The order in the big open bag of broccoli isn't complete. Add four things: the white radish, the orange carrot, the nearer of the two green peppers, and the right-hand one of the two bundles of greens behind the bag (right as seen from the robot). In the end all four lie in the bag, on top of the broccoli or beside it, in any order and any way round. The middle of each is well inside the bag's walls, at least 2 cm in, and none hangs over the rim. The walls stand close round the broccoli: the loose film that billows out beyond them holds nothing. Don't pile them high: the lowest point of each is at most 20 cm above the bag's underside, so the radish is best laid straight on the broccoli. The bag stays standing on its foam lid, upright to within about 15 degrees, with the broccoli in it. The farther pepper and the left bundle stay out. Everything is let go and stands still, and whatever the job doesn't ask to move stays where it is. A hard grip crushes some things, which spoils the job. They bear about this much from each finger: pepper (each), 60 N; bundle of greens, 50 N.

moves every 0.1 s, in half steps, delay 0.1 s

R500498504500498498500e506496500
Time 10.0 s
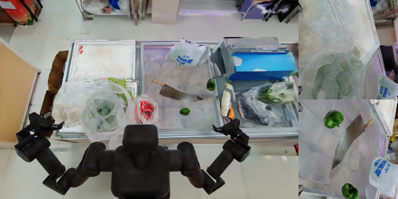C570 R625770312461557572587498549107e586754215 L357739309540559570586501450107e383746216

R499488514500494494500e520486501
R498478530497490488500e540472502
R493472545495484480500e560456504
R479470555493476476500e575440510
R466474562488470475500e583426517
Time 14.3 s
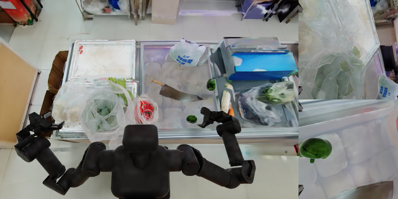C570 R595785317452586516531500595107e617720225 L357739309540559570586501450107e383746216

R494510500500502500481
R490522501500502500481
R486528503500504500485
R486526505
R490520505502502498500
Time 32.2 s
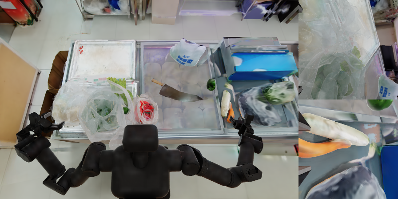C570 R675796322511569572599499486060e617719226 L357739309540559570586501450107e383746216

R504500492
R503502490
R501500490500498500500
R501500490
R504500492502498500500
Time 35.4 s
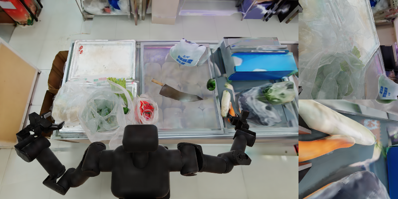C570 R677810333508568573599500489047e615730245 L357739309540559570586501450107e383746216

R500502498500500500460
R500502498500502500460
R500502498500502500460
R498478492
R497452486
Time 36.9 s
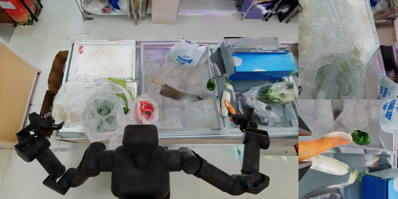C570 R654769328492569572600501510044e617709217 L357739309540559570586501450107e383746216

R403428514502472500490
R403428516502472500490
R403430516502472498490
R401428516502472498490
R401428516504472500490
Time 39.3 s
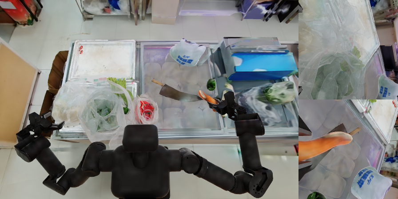C570 R603735336460568561583499556044e619702222 L357739309540559570586501450107e383746216

R459494553502488496490e516482559
R448496563502486494490e516478571
R434498572502482494490e513474585
R419496579502480494490e510474600
R405498582502478494490e503474608
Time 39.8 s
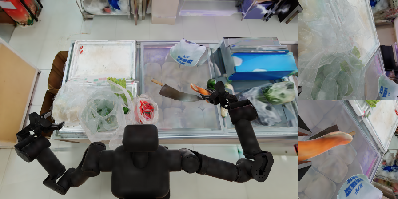C570 R590733352456569557575494566044e622697239 L357739309540559570586501450107e383746216

R387502585502476494490e493474619
R369506584502476494490e482476625
R352508577504474496490e470480628
R336512568504472496490e458482629
R323518557502474496490e444486630
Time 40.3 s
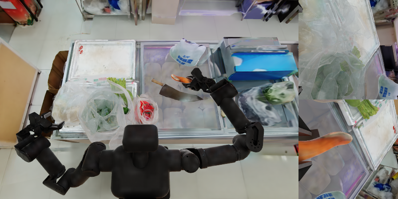C570 R559733372448569550559488580044e618691269 L357739309540559570586501450107e383746216

R310520546500472498490e430492628
R301522530500472500490e417496621
R294526514502472502490e407500612
R289528495502472502490e398504600
R292530478500474502490e391508591
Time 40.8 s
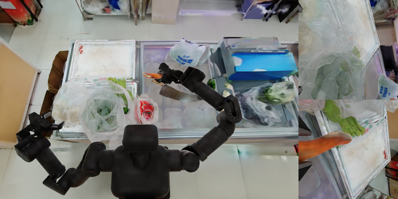C570 R509738381438569537539486591044e599689298 L357739309540559570586501450107e383746216

R295528464500476504490e386512577
R303526450500476504490e384514565
R314526437498476504490e385516551
R327522428498480504490e390516539
R345520425498482504490e398516528
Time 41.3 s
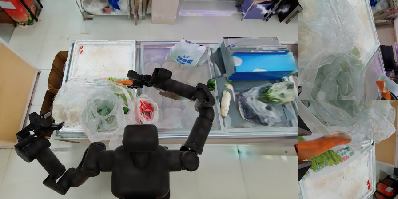C570 R460744370429566524520486597044e571692315 L357739309540559570586501450107e383746216

R361516422498482504490e405516520
R382512429498486504490e417514511
R400508434498488504490e430512506
R423506447498490504490e444510501
R445506459498494504490e460506500
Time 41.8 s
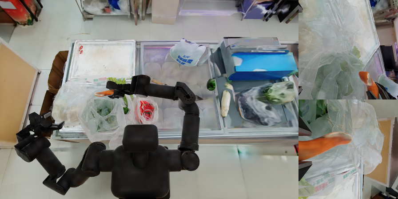C570 R429747351425564513507488599044e550695320 L357739309540559570586501450107e383746216

R471504478e478504499
R490504493e490502501
hold
R500502504
R502502504
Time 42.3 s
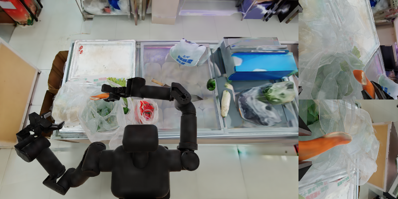C570 R423747347423563512506489599044e545696320 L357739309540559570586501450107e383746216

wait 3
R500514502
R500524502
R500532500
R498526498
R498526498
R498528500
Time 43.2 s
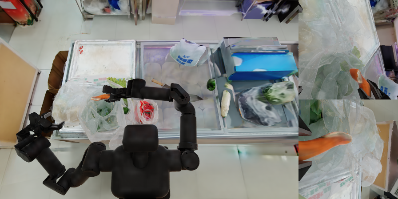C570 R423753348423563512506489599044e545699319 L357739309540559570586501450107e383746216

R498532500
R498526498
R498526496
R500528498
R500532498
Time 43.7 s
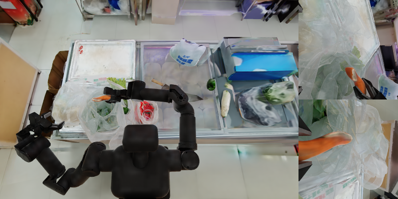C570 R423759348423563512506488599044e544703319 L357739309540559570586501450107e383746216

R500526498
R498526496e498528496
R498528496e498530496
R498532492
R498524494
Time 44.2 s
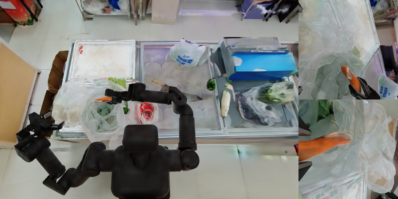C570 R423767348424563513507488599044e544708318 L357739309540559570586501450107e383746216

R498520494
R498516494
R498510494498498500518
R500504496498498500518
R498500496500498500516
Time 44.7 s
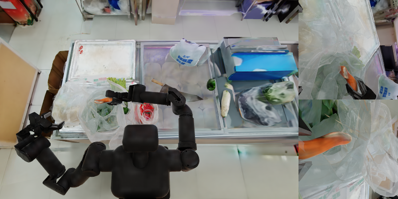C570 R423771348424563513507488599045e543710318 L357739309540559570586501450107e383746216

R500502496500498500505
R500502496
R502502496
R502502498
R510480497
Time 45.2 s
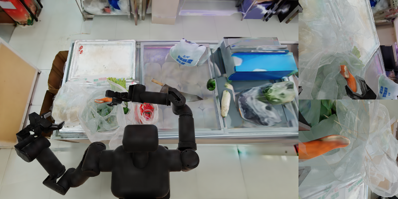C570 R423770348423563512506488599061e544710318 L357739309540559570586501450107e383746216

R518456499
R530422504500502500500
R542402505500504500500
R561400508500510500500
R573410508500516498500e570464496
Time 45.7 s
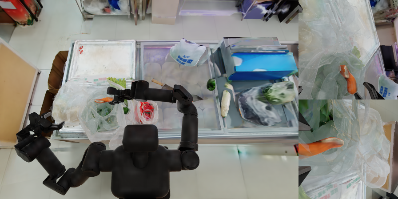C570 R430755347424564512507491599061e552702319 L357739309540559570586501450107e383746216

R585422507498520496500e574472492
R586424505498522498500
R591428507498524498507
R591430507498524498507
R591430507498524498507
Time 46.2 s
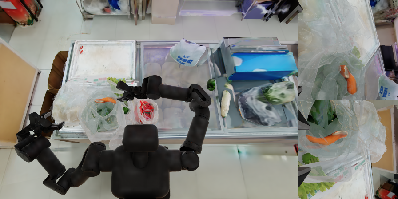C570 R450739347429567521523494597063e568695317 L357739309540559570586501450107e383746216

R591430507498522498500
R591428507498522496500
R593428508498524496500
R591428509498524496500
R593430508498524496500
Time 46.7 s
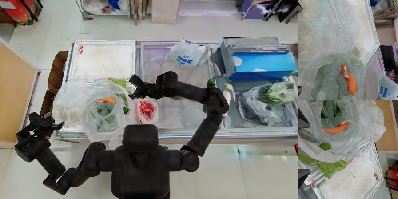C570 R475721348437570533544498590069e585685309 L357739309540559570586501450107e383746216

R593430506498524496506
R593430506498524496506
R593430508498524498507
R595430510498524498500
R559456508500516498500
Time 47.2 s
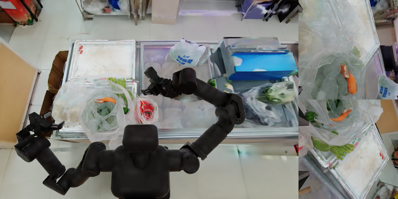C570 R497705348446574541561501579076e596676298 L357739309540559570586501450107e383746216

R520482507502506498500
hold
hold
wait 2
R509502509500504500500e504500498
R530506532502512502500e511502489
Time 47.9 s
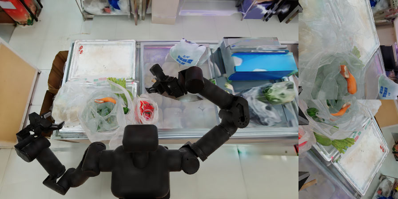C570 R502701349449574543565500576077e599673295 L357739309540559570586501450107e383746216

R562512564502524502500e523504477
R600520590502534504500e532506466
R639528608504544506500e541510455
R679536615504552506500e549516443
R719548611506558506500e550520435
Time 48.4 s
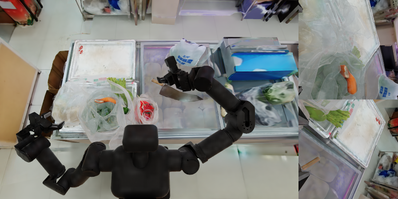C570 R526706370462572559583499555077e606675287 L357739309540559570586501450107e383746216

R754560595506560504500e552528427
R782576565506560504500e551538421
R796592532506560502500e547548415
R798614494504556500500e541556413
R782634459502550500500e533564414
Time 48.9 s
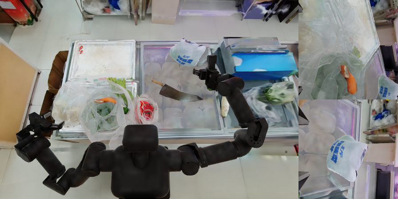C570 R594724388497566575600498506077e618684269 L357739309540559570586501450107e383746216

R758652424498546500500e525570416
R720670399494540500500e515572421
R679680383490532499500e508572427
R635678378488524499500e500576436
R597664388492516502500e495578444
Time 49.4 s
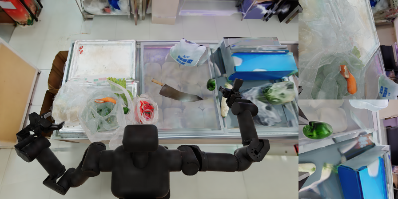C570 R647758370523568570596495474077e623699251 L357739309540559570586501450107e383746216

R562654396492512504500e489568453
R531618420492506502500e490552467
R512590441494502502500e491538477
R504552468e493522486
R499520488e498510494
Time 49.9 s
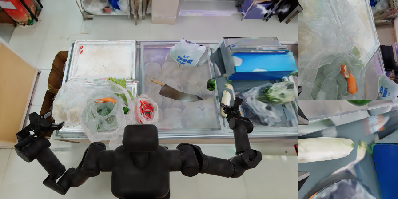C570 R663792347529572563594493466077e621714240 L357739309540559570586501450107e383746216

hold
hold
hold
hold
R502508508
R507518516
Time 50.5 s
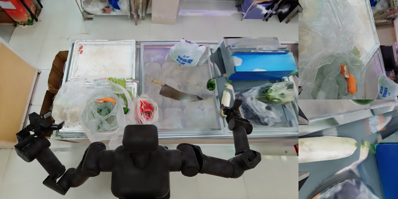C570 R663795345528573563594493466077e620715240 L357739309540559570586501450107e383746216

R509522517
R507520520
R505510514
R505508516
R507514518
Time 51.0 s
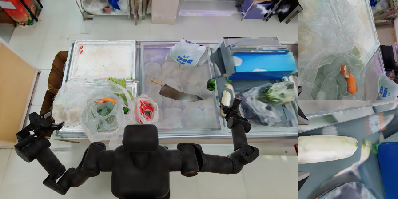C570 R665799349528573563594493466077e620717246 L357739309540559570586501450107e383746216

R507522520
R507520524500498502500
R503510516
R503508516
R507516516
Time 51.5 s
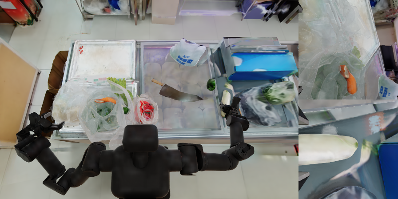C570 R667803352527573563594493467077e618723251 L357739309540559570586501450107e383746216

R505524520
R507520522
R505516518
R503512514
R500506508500502500460
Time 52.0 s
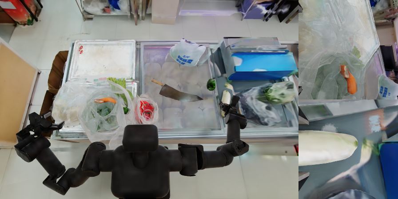C570 R668808356527573563594493467077e615728256 L357739309540559570586501450107e383746216

R500502504500500500460
R502500500500500500460
R500506496498500500460
R496508496498500500460
R496508496498500500460
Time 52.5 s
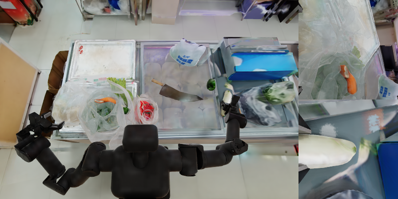C570 R669808358528572563594493467050e614728257 L357739309540559570586501450107e383746216

R498508496498500500460
R495484488
R493462482
R490432475498500500460
R492402474500500498460
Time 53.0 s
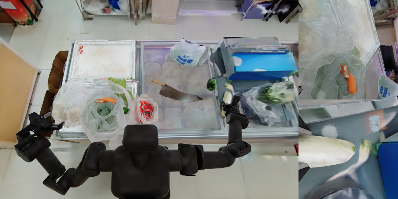C570 R667803355527573562594495466045e617724253 L357739309540559570586501450107e383746216

R493400476500496496460
R489436485498494494490
R475440479498492496490
R455422481500488498490
R441404488504486500490
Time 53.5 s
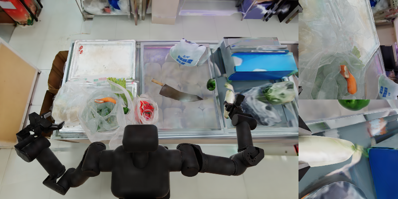C570 R662785349524574562595493471045e622711242 L357739309540559570586501450107e383746216

R425412492504480500490
R418422495504478498490
R412428495504476500490
R410430495504476500490
R412430495504476498490
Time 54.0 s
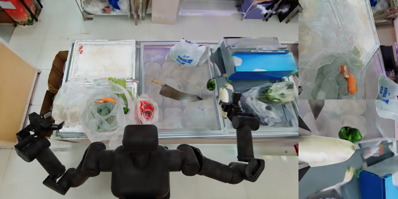C570 R642767346512574566599494488045e620713231 L357739309540559570586501450107e383746216

R410428495504476500490
R410428495504476500490
R410430495504474500490
R409430493504474500490
R409430493504476498490
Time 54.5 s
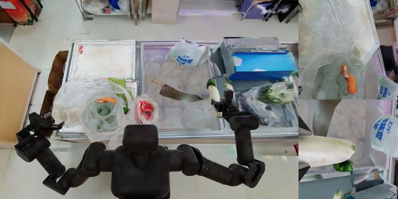C570 R619752343497574567599495510045e620713228 L357739309540559570586501450107e383746216

R410428495504476498490
R412428497504476498490
R416426497504476498490
R414428495506476498490
R452452501506488496490
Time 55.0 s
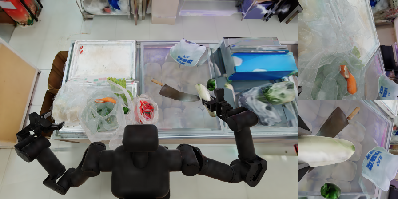C570 R595737340482574565595496532045e621709232 L357739309540559570586501450107e383746216

R486478503e502484504
R504492504
R502494504
R500494504
R500494506
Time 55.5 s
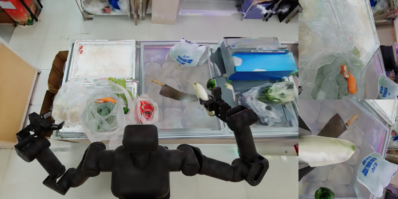C570 R591733339481574565594494535045e622707234 L357739309540559570586501450107e383746216

R500496504
hold
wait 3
R498498502e500496504
R495494510500496498490e503488512
R485490521500492494490e506476526
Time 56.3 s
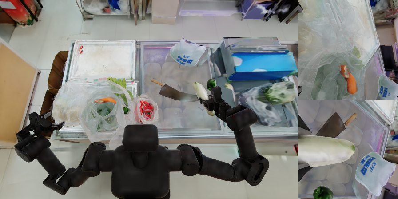C570 R591732340481573566594493535045e622706235 L357739309540559570586501450107e383746216

R476486532500490492490e508466540
R462484540499486488490e507456552
R453484549499484486490e504448566
R435486556499480484490e499444578
R419488559501476484490e491442589
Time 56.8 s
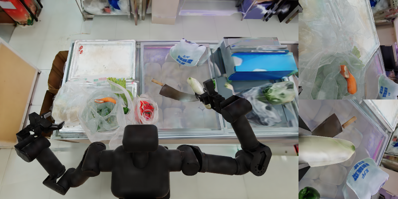C570 R582728350481575564588484545045e623696247 L357739309540559570586501450107e383746216

R397492560501472484490e482444599
R379500559499470486490e471446612
R357510557499468488490e455452621
R338520546497466490490e441460624
R320528531498464492490e427470627
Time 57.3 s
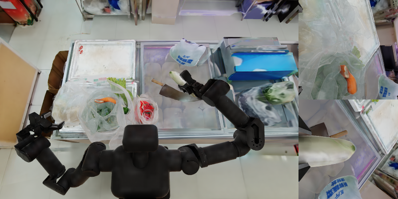C570 R552728365474577559571474566045e615683273 L357739309540559570586501450107e383746216

R305534516498462494490e413482623
R291542497496460496490e401494618
R284548475494460500490e390504611
R281550453492460504490e384514597
R286550433492460506490e381524583
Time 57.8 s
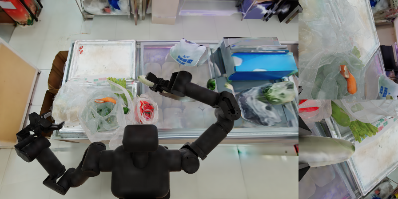C570 R501737365458579545544474586045e592680302 L357739309540559570586501450107e383746216

R292546414492462508490e378532569
R306540400491466511490e377536556
R319534387489468511490e380538543
R337526382489470511490e388538529
R355518381489472511490e397536518
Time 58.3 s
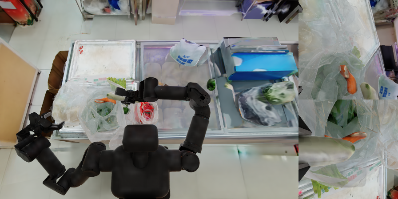C570 R455746344442577525519483597045e565687317 L357739309540559570586501450107e383746216

R377510387489476511490e410534509
R400504400491482511490e424530503
R423502418492486508490e442524500
R446500439492490506490e458516499
R468498464496494504490e476510497
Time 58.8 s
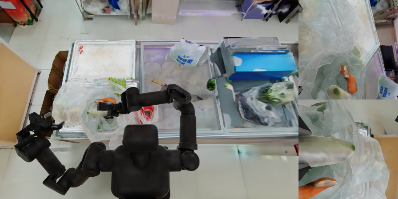C570 R425748315431573505500492600045e543694319 L357739309540559570586501450107e383746216

R487500489e490504499
hold
R500500504
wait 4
R502512502
R502524502
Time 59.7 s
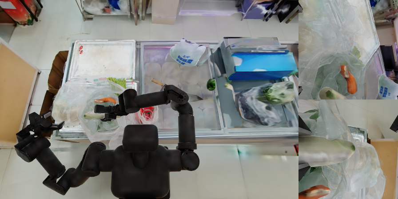C570 R422748312430572503498493600045e540696319 L357739309540559570586501450107e383746216

R502532500
R502534496
R500526496
R500526494
R500526496
